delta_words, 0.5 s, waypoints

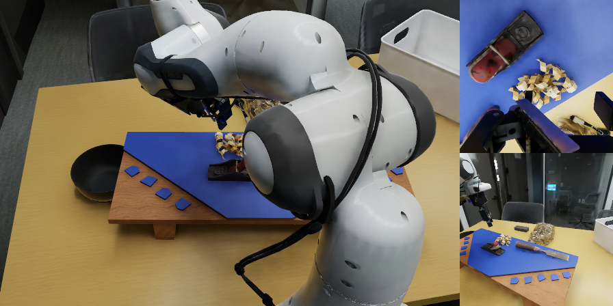R -42 707 816, 19 97 12, -73 7 68, 68. Camera 920, 0 71 71, 100 0 0

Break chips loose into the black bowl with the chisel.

R right 193 down 20 away 10 tipaway 7 cw 37 tipright 5
